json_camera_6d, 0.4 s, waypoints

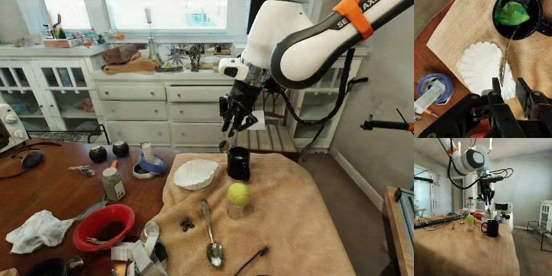R 66 -22 617, -27 75 61, 62 62 -48, 25. Camera 511, -1 -86 -51
{"arm": {"position": [0.066, -0.022, 0.617], "rotation": [0.735, -0.248, 0.631, 0.622, 0.618, -0.481], "gripper": 0.025}}

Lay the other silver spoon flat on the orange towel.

{"arm": {"position": [0.051, 0.017, 0.647], "rotation": [0.757, -0.188, 0.626, 0.583, 0.628, -0.516], "gripper": 0.026}}
